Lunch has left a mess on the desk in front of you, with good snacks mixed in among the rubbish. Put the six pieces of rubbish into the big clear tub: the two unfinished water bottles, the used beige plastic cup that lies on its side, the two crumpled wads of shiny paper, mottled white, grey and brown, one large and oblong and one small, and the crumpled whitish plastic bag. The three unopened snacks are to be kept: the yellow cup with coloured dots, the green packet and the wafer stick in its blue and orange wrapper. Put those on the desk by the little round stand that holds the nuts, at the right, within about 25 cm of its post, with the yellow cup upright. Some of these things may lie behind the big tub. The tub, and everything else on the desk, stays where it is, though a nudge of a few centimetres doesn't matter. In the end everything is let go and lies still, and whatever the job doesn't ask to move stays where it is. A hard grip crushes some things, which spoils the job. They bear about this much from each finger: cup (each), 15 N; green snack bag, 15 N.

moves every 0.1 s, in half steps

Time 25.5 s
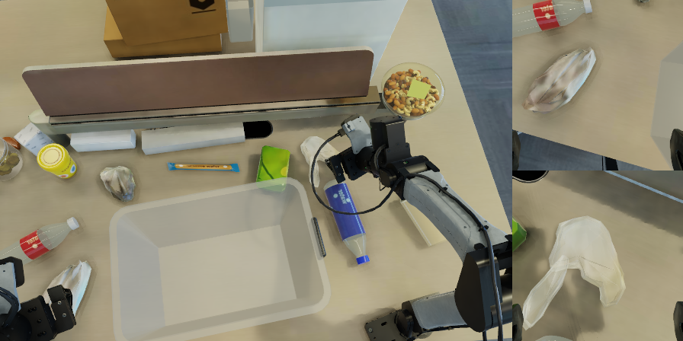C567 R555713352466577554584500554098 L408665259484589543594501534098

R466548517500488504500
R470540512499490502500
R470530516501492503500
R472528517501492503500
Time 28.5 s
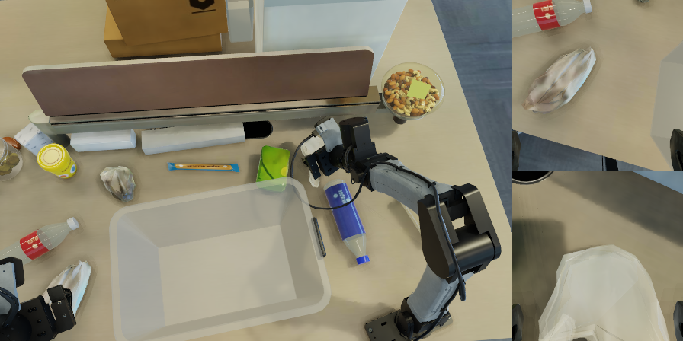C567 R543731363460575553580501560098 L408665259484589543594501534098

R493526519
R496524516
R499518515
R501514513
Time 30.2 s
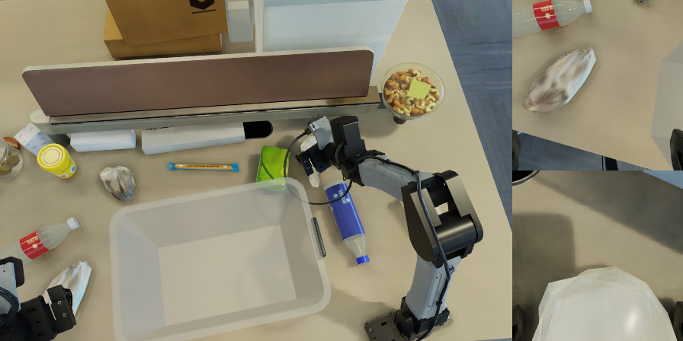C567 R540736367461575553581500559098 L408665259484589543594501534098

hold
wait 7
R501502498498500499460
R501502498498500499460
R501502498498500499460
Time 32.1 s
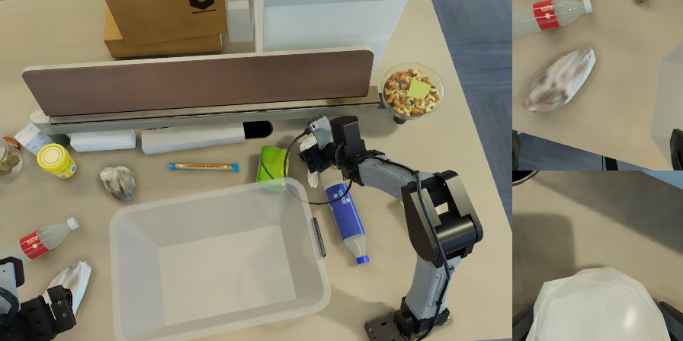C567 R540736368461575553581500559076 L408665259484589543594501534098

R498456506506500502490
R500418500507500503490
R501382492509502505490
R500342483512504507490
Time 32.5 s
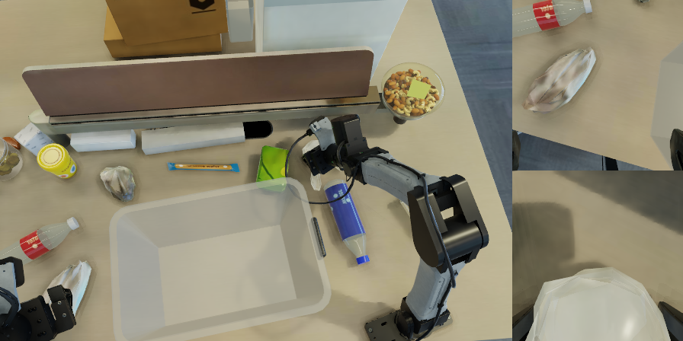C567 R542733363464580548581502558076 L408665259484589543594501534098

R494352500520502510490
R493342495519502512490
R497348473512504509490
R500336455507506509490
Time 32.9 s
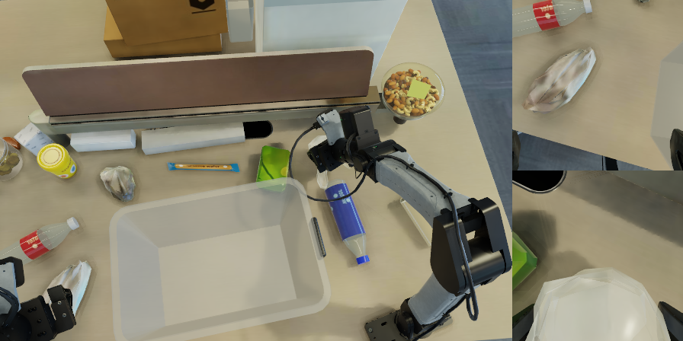C567 R543717358465581547583503556076 L408665259484589543594501534098

R493356480517504511490
R491352477517504511490
R497362458509504510490
R494346442507506509490
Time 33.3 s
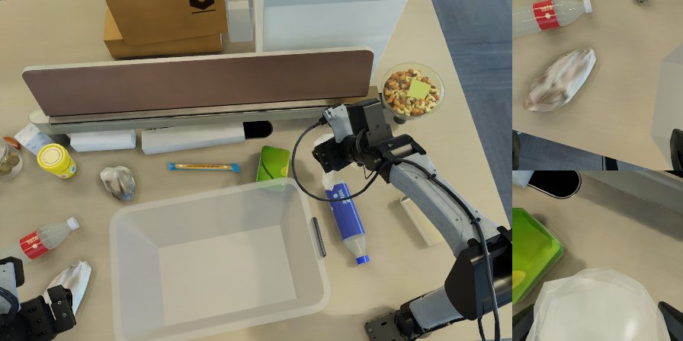C567 R544701350466582546584505554076 L408665259484589543594501534098

R491362469517504513490
R489360466517506511490
R488370446508508507490
R482358429508508507490
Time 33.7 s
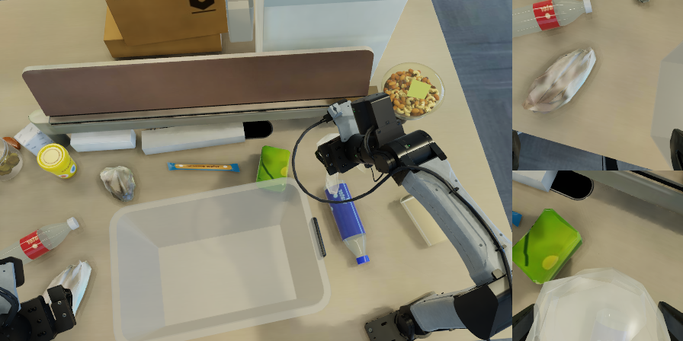C567 R543686342467583544585505553076 L408665259484589543594501534098

R465346424515510510490
R459352418515512510490
R451386426514514508490
R453416437515518506490
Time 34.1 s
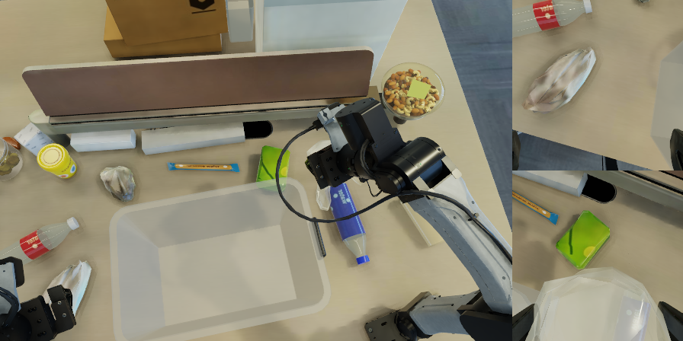C567 R535670329468583546585504553076 L408665259484589543594501534098

R458436443513520505490
R477450465510518506490
R472460472511518504490
R462474466510518502490
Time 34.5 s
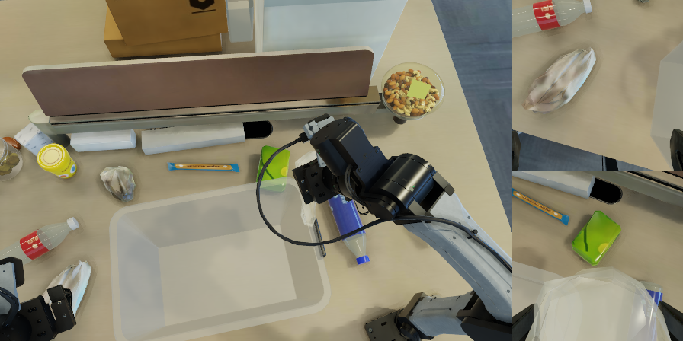C567 R527664319472582550587501548076 L408665259484589543594501534098

R442480454510516502490
R463480473509516504490
R464482476511520504490
R460488470511520504490
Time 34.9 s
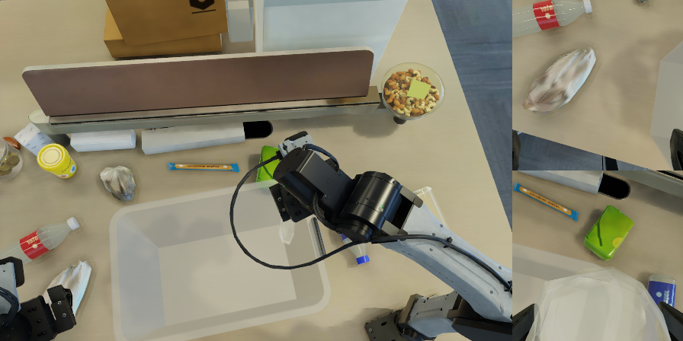C567 R518665312476582553589496545076 L408665259484589543594501534098

R444494455511518504490
R463492473509518505490
R464496476509520505490
R461502472509520505490
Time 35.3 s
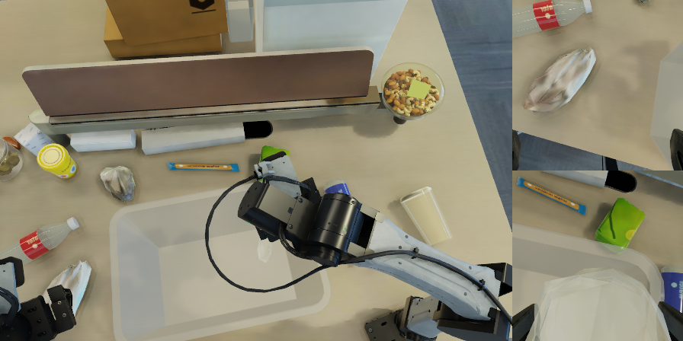C567 R510668305482581555591493541076 L408665259484589543594501534098

R449512461509520504490
R465506474509516505490
R471516480509518505490
R477526483507520503490
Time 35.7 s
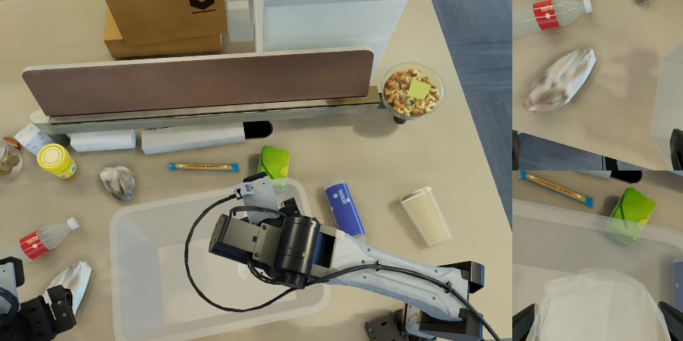C567 R503673300487581557593490536076 L408665259484589543594501534098

R471546474505518498490
R479534483504514500490
R492540493504514501490
R502552501504514501490
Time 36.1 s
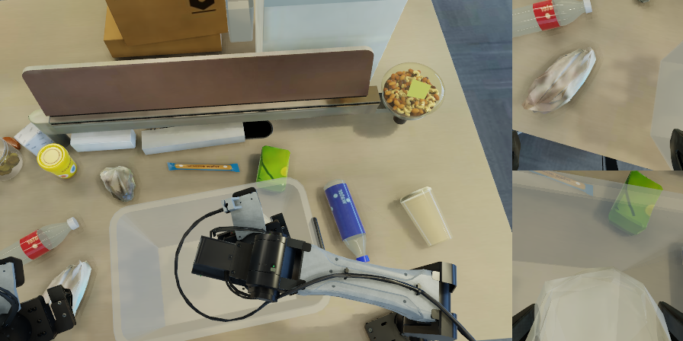C567 R499682296494581558594486530076 L408665259484589543594501534098

R504572500503514497490
R505550498503510499490
R506552502503508499490
R507562509502506501490
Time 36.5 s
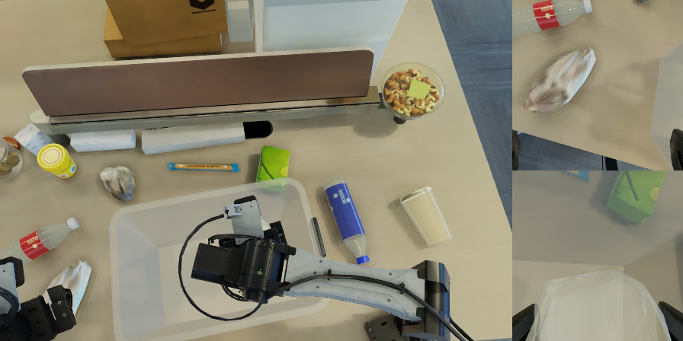C567 R499693296498582557595484526076 L408665259484589543594501534098

R513578511501506498490
R515552510501506498490
R517550511500506500490
R513560516500508504490
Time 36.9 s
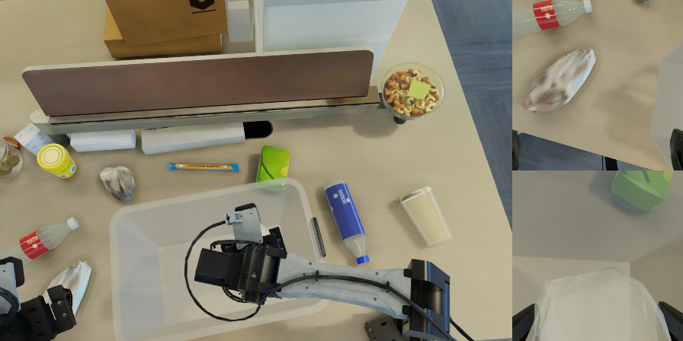C567 R500704296500582557595483525076 L408665259484589543594501534098

R521578519499508502490
R518552515500506500490
R515554510
R509566510499504502490
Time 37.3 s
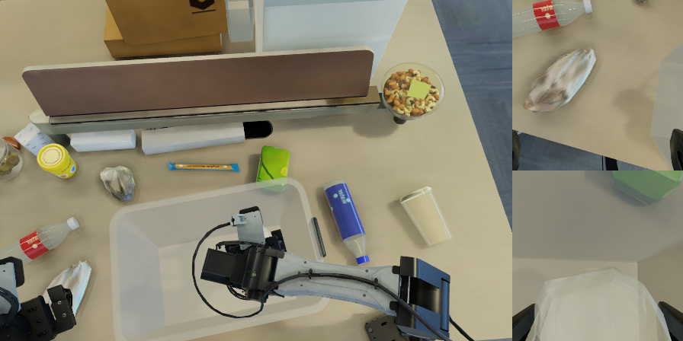C567 R501714297500582557596484523076 L408665259484589543594501534098

R514578509
R516566508
R512554507
R506542507
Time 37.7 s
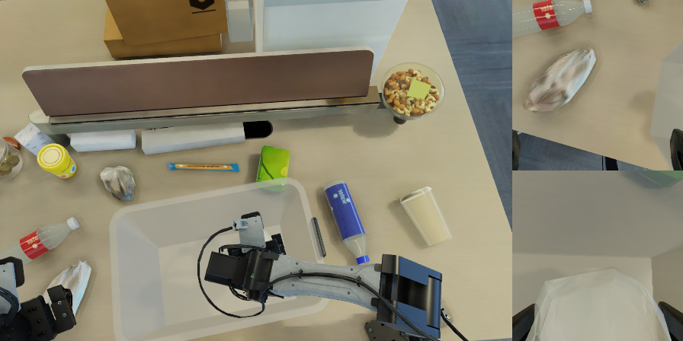C567 R502725298501582557596483523076 L408665259484589543594501534098

R506540507499502502490
R508538507
R508532507
R508528507
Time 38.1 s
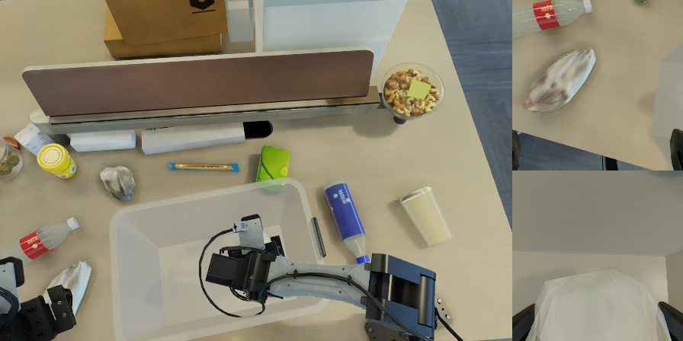C567 R501730298500582557596484523076 L408665259484589543594501534098

R508524507
R509524505499502502490
R509524505
R510522506
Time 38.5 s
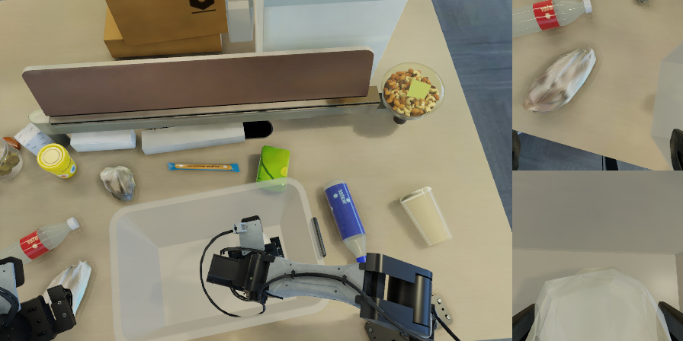C567 R501733298500582557596485523076 L408665259484589543594501534098

R510516506
R509510505
R509506505
R508506507
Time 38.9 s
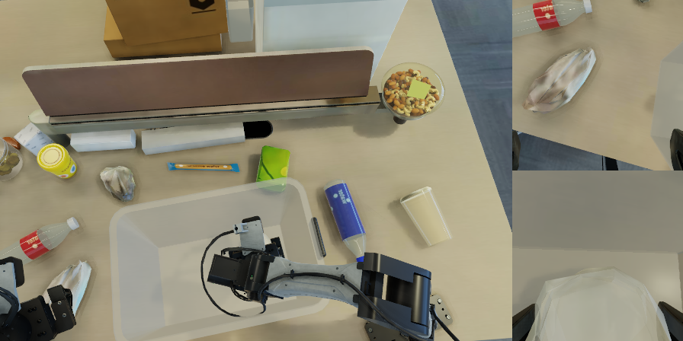C567 R502734298500582557596485522076 L408665259484589543594501534098

R507504505
R504502501
R504502500
R504500500
R504500500
R504500500
R504502500
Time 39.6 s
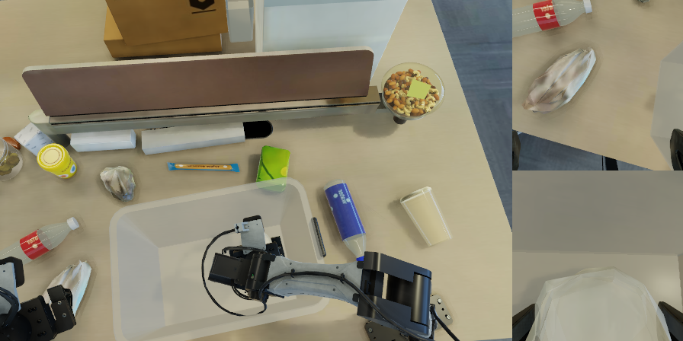C567 R502734299500582557597485522076 L408665259484589543594501534098

R504500500
R504500500
hold
R503500499498500499523
R500500500500500500523
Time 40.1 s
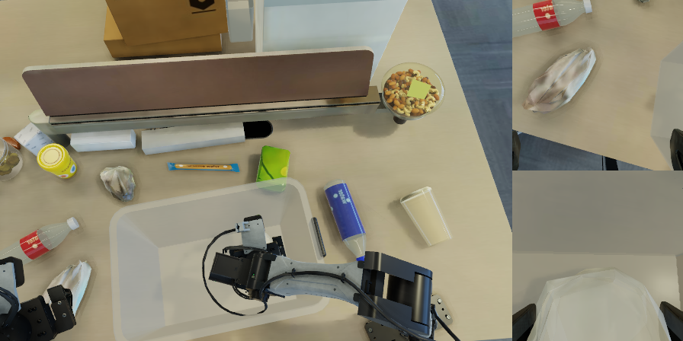C567 R502734299500582557597485521088 L408665259484589543594501534098

R498500499500500500519
R498504495
R496504494
R496504494
R487482495499498504500
R477460498500498506500
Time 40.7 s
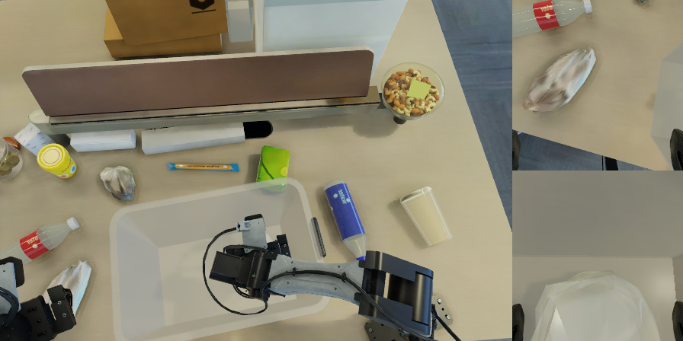C567 R503734299501582557597485521097 L408665259484589543594501534098

R468422499500500511500
R454384502502500516500
R441344508509500523500
R447366510510500525500
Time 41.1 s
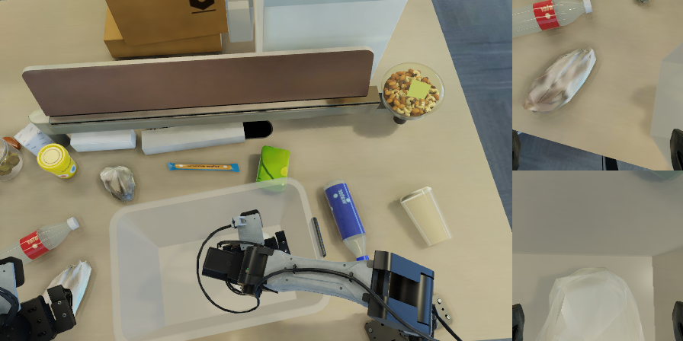C567 R501724299503584554596482522097 L408665259484589543594501534098

R450354507512500526500
R463342503509500521500
R458320503511500521500
R460358504512500524500
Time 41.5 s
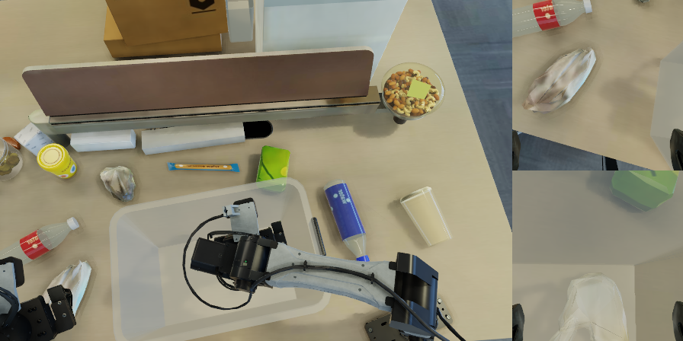C567 R498705299501584554596484522097 L408665259484589543594501534098

R467362507510498523500
R485356507509498516500
R494332515510496519500
R506338524510494519500
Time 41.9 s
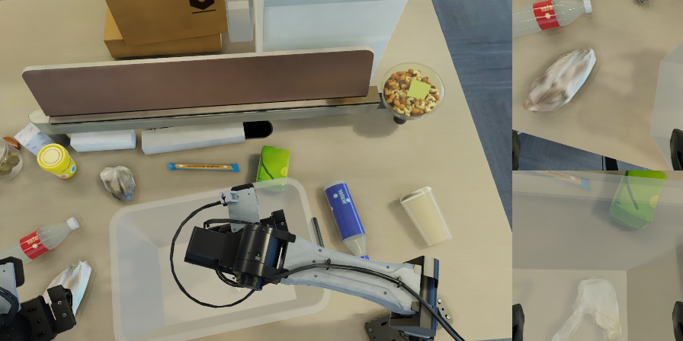C567 R497686299497583555597488523097 L408665259484589543594501534098

R544368532506490511492
R572384542503490508492
R589408541500492506500
R587410531501494515500
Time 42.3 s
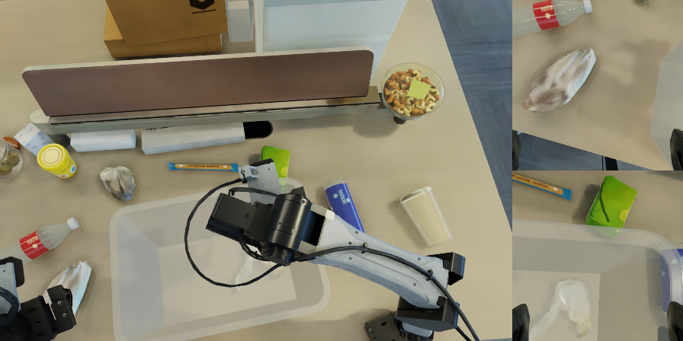C567 R509671305497585552596488527090 L408665259484589543594501534098

R588420523502494518500
R565446514502494511500
R563466515499494508500
R566480517497496507500
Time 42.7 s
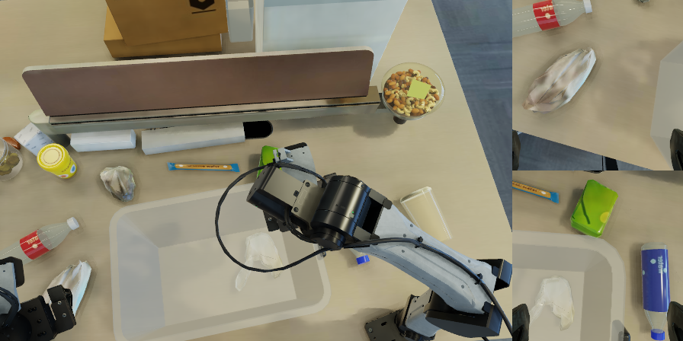C567 R519666307493587550596492528090 L408665259484589543594501534098

R582480521497498507500
R561470513503498510500
R561476508503496510500
R565492510499496508500
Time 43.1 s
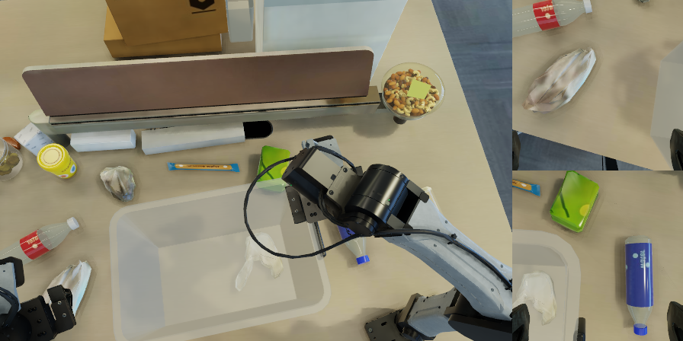C567 R532667310493589545596494527090 L408665259484589543594501534098

R580500514497498507500
R557490507501496509500
R553498501501494509500
R555510502499494508500
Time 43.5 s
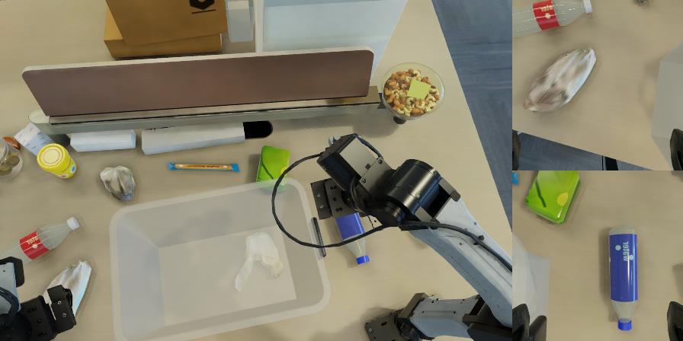C567 R543671312492591540596497526090 L408665259484589543594501534098

R570522503498496506500
R547506501502496505500
R537514493502494505500
R535530492502496505500
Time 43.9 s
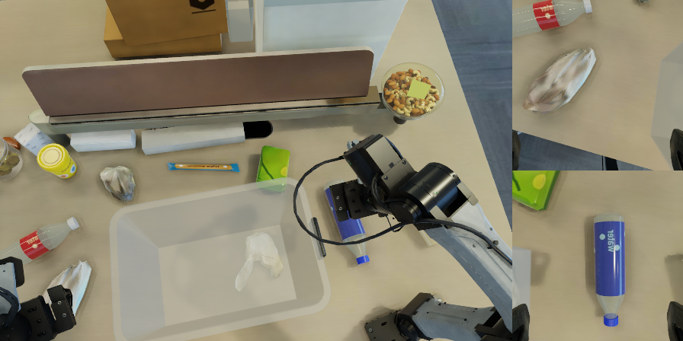C567 R552678312492593535596498527090 L408665259484589543594501534098

R545546487500498504500
R533524491
R523526490503496503500
R516538491505496504500
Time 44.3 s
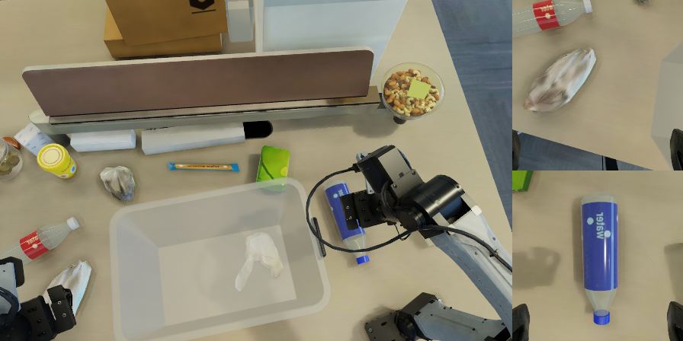C567 R558688309492595531596499527090 L408665259484589543594501534098

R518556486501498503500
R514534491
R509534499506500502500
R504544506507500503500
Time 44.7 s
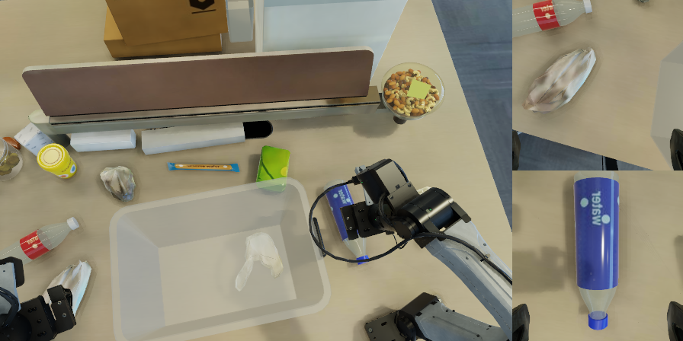C567 R560698307492595529596500528090 L408665259484589543594501534098

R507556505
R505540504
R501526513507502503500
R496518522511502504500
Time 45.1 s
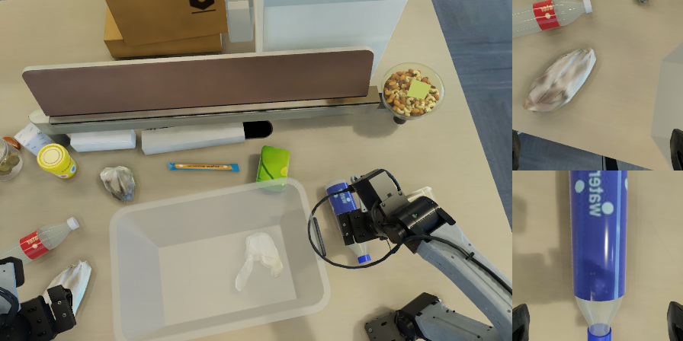C567 R561709306493596527596499528090 L408665259484589543594501534098

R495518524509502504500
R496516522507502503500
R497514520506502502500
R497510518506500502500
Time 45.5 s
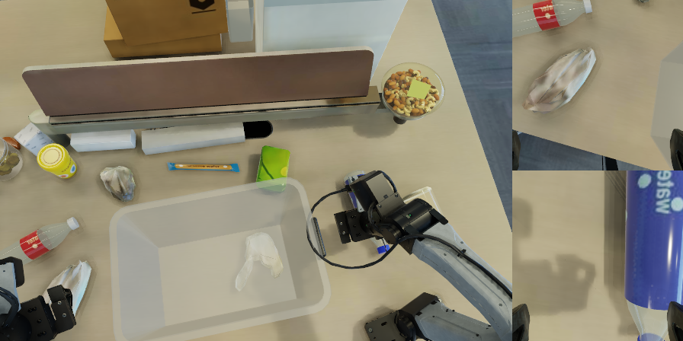C567 R560714308492595529596500527090 L408665259484589543594501534098

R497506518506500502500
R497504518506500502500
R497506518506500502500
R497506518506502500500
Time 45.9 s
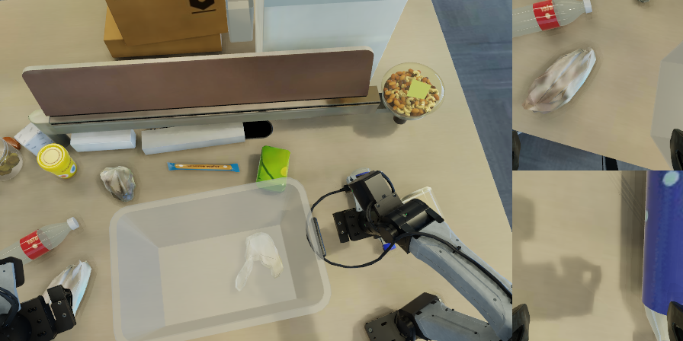C567 R560717310491595529596500528090 L408665259484589543594501534098

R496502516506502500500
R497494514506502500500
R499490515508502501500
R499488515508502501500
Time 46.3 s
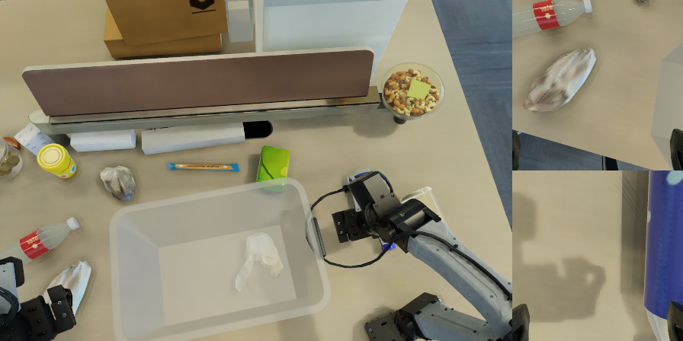C567 R560718310491595529596500528090 L408665259484589543594501534098

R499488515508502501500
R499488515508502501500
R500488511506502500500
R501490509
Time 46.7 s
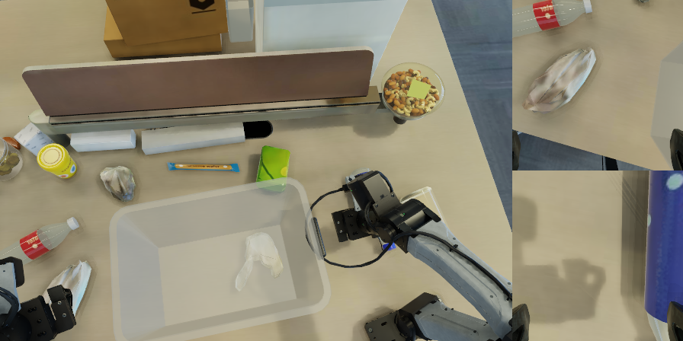C567 R559718310491595530596500528090 L408665259484589543594501534098

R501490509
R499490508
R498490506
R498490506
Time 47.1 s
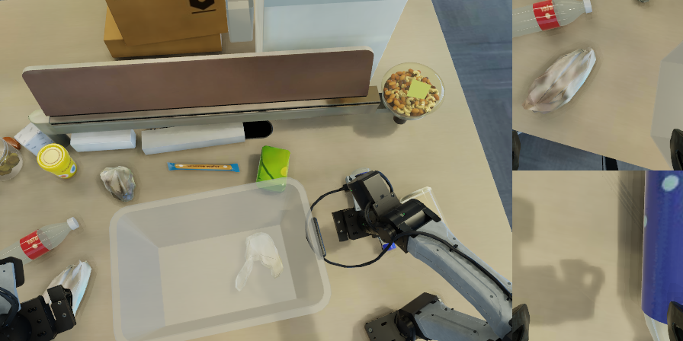C567 R560718311492595531596499527090 L408665259484589543594501534098

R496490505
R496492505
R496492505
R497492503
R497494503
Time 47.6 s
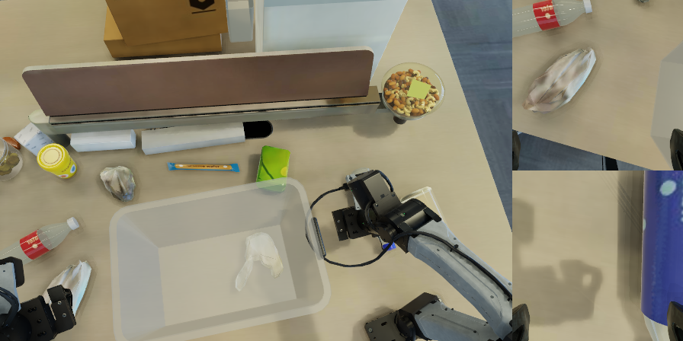C567 R560717311492595531596499527090 L408665259484589543594501534098

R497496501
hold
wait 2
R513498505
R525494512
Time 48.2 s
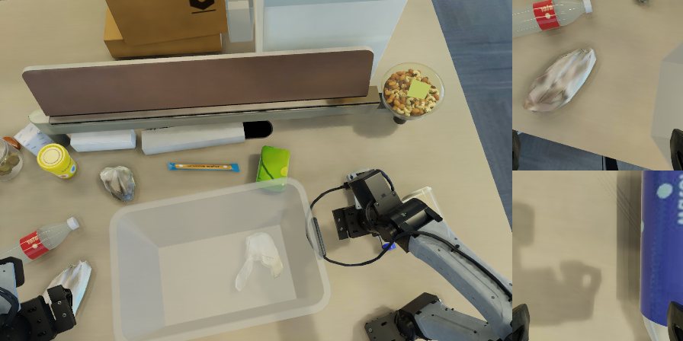C567 R561717312492594532597500525090 L408665259484589543594501534098

R544492519
R550492519
R539496511497492501500
R529502507496490500500
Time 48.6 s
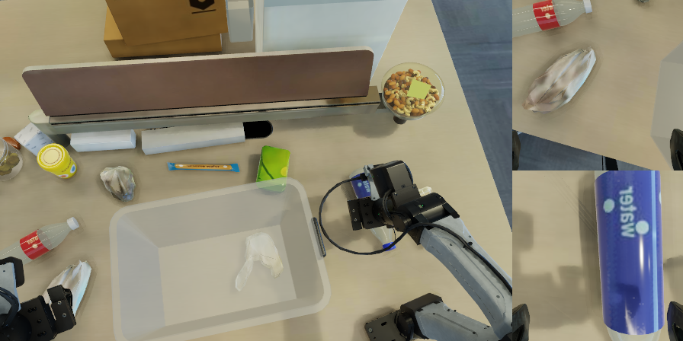C567 R568715316494594534598499521090 L408665259484589543594501534098

R524506505496490500500
R524508505496490500500
R518510503495490502500
R514512503495490502500
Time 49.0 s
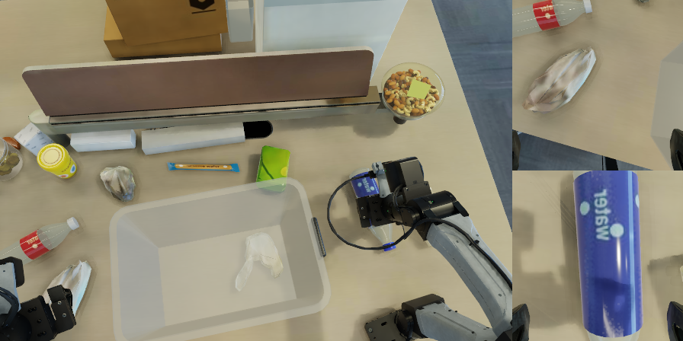C567 R574715318494594534598498522090 L408665259484589543594501534098

R510512502495492502500
R509512504495492502500
R509514504495492502500
R509516504495492502500
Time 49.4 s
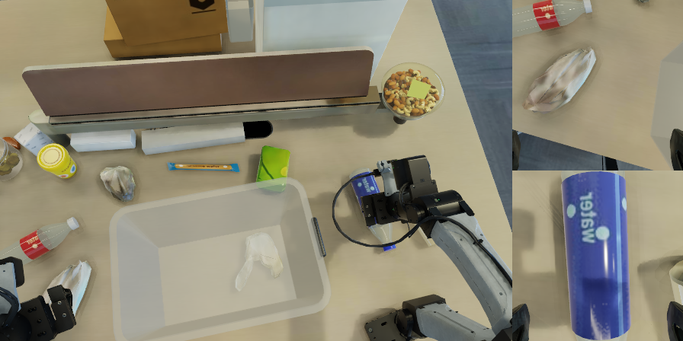C567 R576715319494594534597498522090 L408665259484589543594501534098

R504516501495492502500
R499516497495494502500
R496516494493494502500
R496516494493494502500
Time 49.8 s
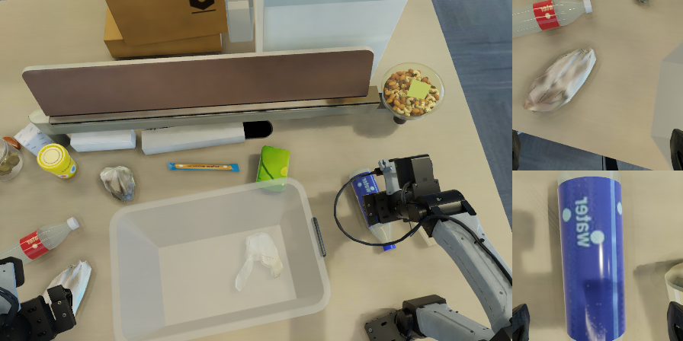C567 R577715320493593535597498523090 L408665259484589543594501534098

R496516494493494502500
R496516494493494502500
R498514495493496502500
R498510495
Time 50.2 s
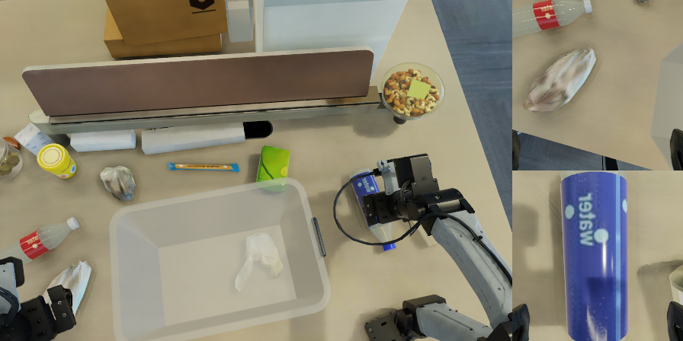C567 R577716319492594533597499525090 L408665259484589543594501534098

R500508496
R500504496
R501504496
R501504496
R501504496
R501504496
R501504496
R501504496
R501504496
R501504496
R501504496
R501516498
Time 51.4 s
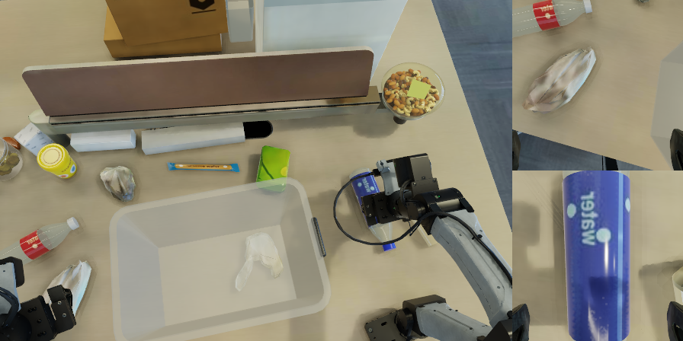C567 R576717319491594532597500526090 L408665259484589543594501534098

R500530500
R499534508
R499530515
R497534520
